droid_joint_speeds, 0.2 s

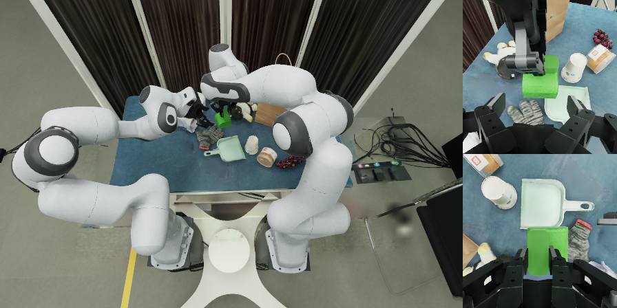R joints 0 19 32 -109 -9 117 149, 503 34 207, -14 -6 -99, -37 93 0, 24. L joints -85 -42 84 -154 5 165 22, 474 104 217, 26 -63 -73, -93 -38 0, 80. Camera -196 -7 1159, 46 1 -89, 3 -100 1

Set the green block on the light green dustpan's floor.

[0.00, -0.01, 0.00, 0.00, 0.00, -0.03, 0.00, 1.00, -0.35, 0.02, 0.27, 0.04, 0.01, 0.19, -0.02, 0.06]
